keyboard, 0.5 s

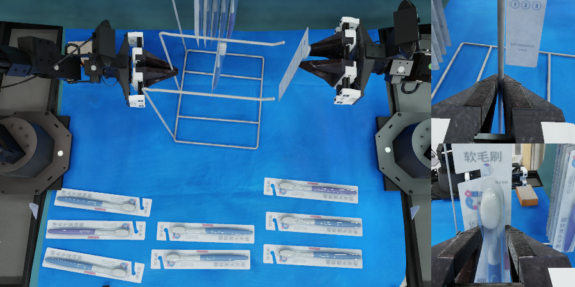R 167 525 288, -99 4 10, 10 2 100, 18. L -85 633 316, 98 17 7, 7 2 -100, 2. Camera 768, 1 97 24, 100 -1 0

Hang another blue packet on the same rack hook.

R> a10 s1 x13 L> x2
